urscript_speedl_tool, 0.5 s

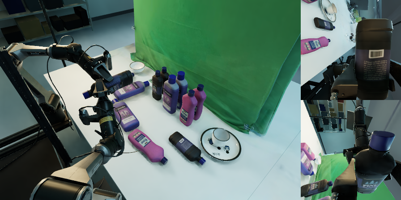R -188 434 529, -29 -32 90, 9 -95 -31, 73. L -154 429 546, 72 27 -64, 8 -95 -32, 75. Camera 771, 0 68 73, 100 0 0

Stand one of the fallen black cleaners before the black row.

speedl(in_tool([-0.001, -0.002, -0.015, 0.03, -0.02, 0.01]), a=5) # right
rq_move(174) # right
speedl(in_tool([0.000, 0.000, -0.018, 0.01, 0.01, 0.00]), a=5) # left
rq_move(0) # left
